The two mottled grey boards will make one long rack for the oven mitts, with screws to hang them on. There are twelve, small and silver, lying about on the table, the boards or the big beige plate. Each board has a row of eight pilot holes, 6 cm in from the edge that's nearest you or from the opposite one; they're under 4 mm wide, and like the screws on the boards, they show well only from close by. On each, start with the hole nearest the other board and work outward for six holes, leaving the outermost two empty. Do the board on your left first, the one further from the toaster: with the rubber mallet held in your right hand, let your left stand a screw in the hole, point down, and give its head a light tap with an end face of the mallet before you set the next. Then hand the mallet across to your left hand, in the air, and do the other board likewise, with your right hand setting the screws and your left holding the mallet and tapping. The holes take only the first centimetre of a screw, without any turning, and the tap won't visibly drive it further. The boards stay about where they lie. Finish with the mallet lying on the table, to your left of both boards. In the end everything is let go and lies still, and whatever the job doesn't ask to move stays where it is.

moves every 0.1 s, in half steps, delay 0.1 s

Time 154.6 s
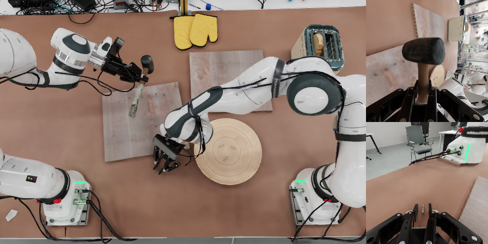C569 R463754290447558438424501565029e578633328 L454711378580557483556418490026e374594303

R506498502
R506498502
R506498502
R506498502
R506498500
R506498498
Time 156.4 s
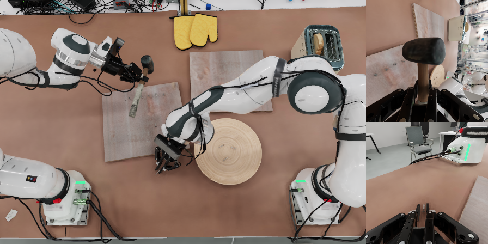C569 R464754290447558438424500565018e579633329 L454711378580557483556418490026e374594303

R498516500
R498514500
R498510502
R496508502
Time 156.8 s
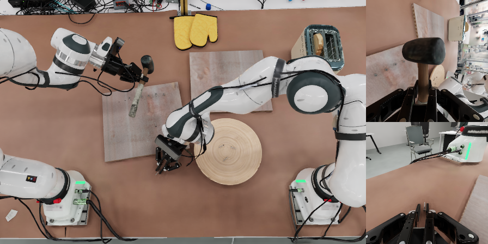C569 R465756290447558438424500565018e579634329 L454711378580557483556418490026e374594303

R496506502
R496506502
R496506502
R496506504
R494504504
R494502504
R494502502
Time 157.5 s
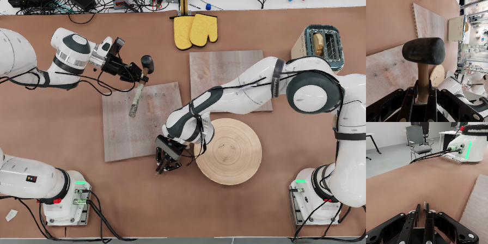C569 R465756290447558438424500565018e579634329 L454711378580557483556418490026e374594303

R496502500
hold
hold
R500502496
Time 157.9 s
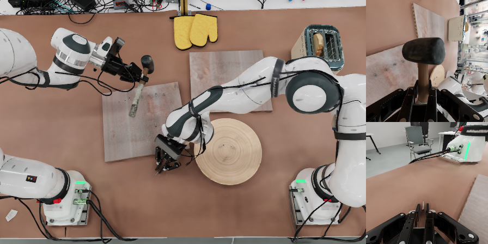C569 R464756290446558438425500566018e578634329 L454711378580557483556418490026e374594303

R500502496
R500502498
R502502498
R502502498
R502502498
R504502498
R504502498500500500482
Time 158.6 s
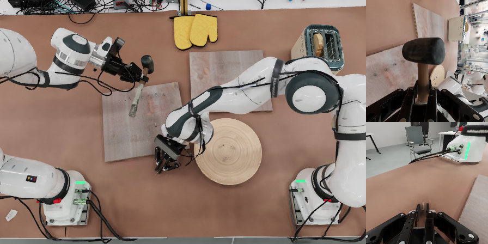C569 R464756290446558438424500566018e578634329 L454711378580557483556418490026e374594303

R504504498500500500482
R504504498500500500483
R504502498500500500494
R504486498500500500494
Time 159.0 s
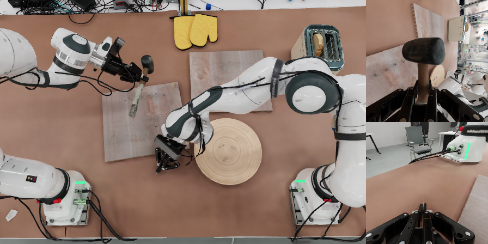C569 R464756290446558438424500565006e578634329 L454711378580557483556418490026e374594303

R504470498500500500494
R504454498
R504438498
R504432506498504496494
R508428514496506492494
R514428530490514482494
R518428542486518474494
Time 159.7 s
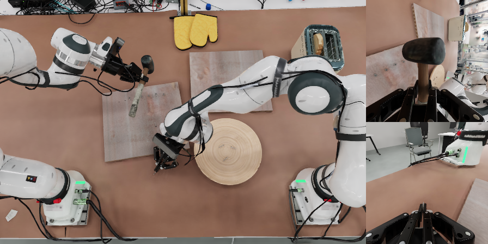C569 R462751291446557438426502567006e579631328 L454711378580557483556418490026e374594303

R523430558480524468494
R525430568478526462494
R529432574476530458494
R529432578476532454494
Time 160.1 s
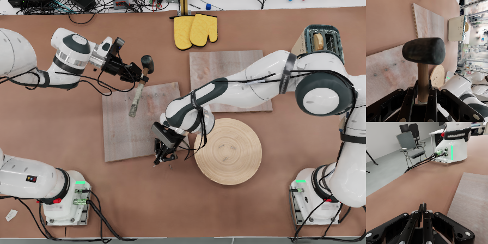C569 R464744300447558438437522575006e582625325 L454711378580557483556418490026e374594303

R531432584474536448494
R531434588471540444494
R537436592471544440494
R541440596469548438494
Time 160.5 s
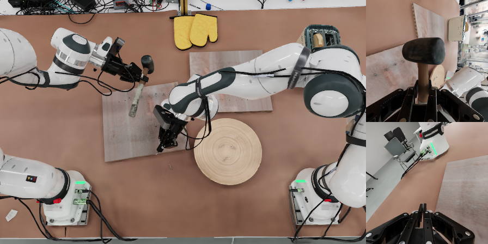C569 R468737312450561439462547579006e585620323 L454711378580557483556418490026e374594303

R549446600469550434494
R555450603469552432494
R563456605471556430494
R567460605473558428494
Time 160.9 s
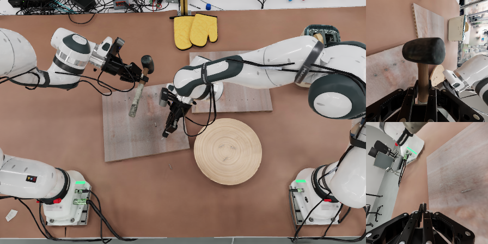C569 R474732328455566441502567574006e588617322 L454711378580557483556418490026e374594303

R575468603475560426494
R579472603477562424494
R585478601479564424494
R589484601481566424494
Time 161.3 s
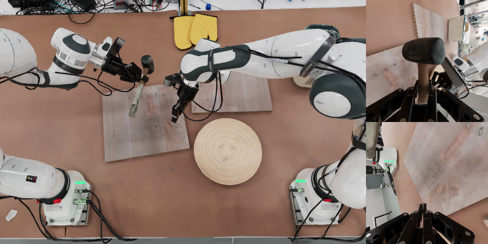C569 R485731344462574444548567556006e590615322 L454711378580557483556418490026e374594303

R591488597483566426494
R593492595485566428494
R593496589489564432494
R593500585491562434494
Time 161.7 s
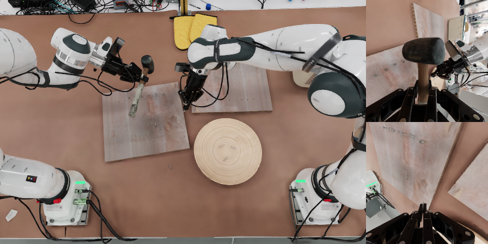C569 R498733358471580447583548528006e590615322 L454711378580557483556418490026e374594303

R589502577493558440494
R585504571495556442494
R577506565496550448494
R571510559496546452494
